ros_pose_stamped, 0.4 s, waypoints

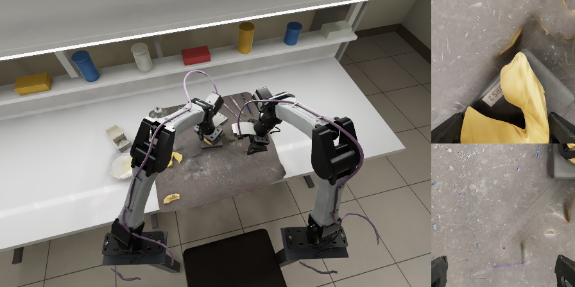R 337 -104 111, -6 41 -91, 99 11 -2, 76. L 419 39 37, 15 -12 -98, -65 -76 0, 57. Camera -146 23 908, 52 0 -85, -3 -100 -1
right_pose: {position: {x: 0.3373, y: -0.1041, z: 0.1112}, orientation: {x: -0.653, y: -0.727, z: -0.134, w: 0.164}}
right_gripper: {position: 0.0759}
left_pose: {position: {x: 0.4187, y: 0.0387, z: 0.0371}, orientation: {x: 0.933, y: -0.347, z: 0.091, w: 0.033}}
left_gripper: {position: 0.0573}

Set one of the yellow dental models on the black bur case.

right_pose: {position: {x: 0.3371, y: -0.1042, z: 0.1110}, orientation: {x: -0.653, y: -0.727, z: -0.133, w: 0.164}}
right_gripper: {position: 0.0768}
left_pose: {position: {x: 0.4160, y: 0.0409, z: 0.0338}, orientation: {x: 0.934, y: -0.345, z: 0.082, w: 0.029}}
left_gripper: {position: 0.0434}
